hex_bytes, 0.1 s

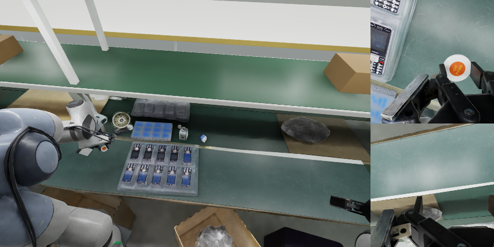R 541 591 175, 17 88 44, -95 2 31, 88. L -459 838 556, 1 100 1, -94 2 -35, 39. Camera 987, 1 75 67, 100 -2 0

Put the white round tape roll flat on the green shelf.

8008008008008008000007F87E869A8117ED809FFF
